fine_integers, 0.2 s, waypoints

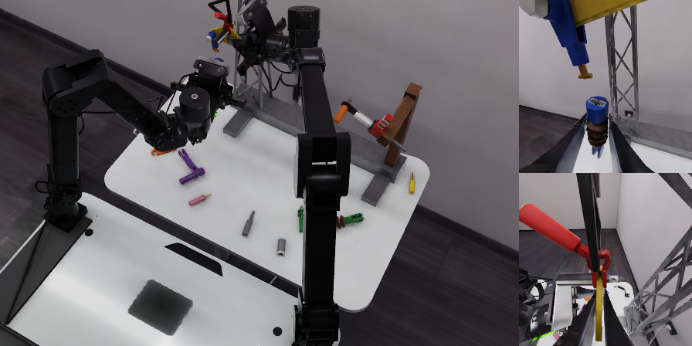R 418 106 354, 6 96 -28, 100 -6 0, 6. L 414 156 238, 95 29 -6, 28 -95 -16, 31. Camera -399 -397 1233, 51 27 -82, 48 -88 0
41828,10633,35354,-14694,-13771,-10993,590,41357,15570,23820,-20758,-1441,-19159,3057

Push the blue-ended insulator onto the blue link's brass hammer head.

41847,10655,35356,-14702,-13774,-11010,0,41266,15486,25088,-20402,-3653,-20445,0
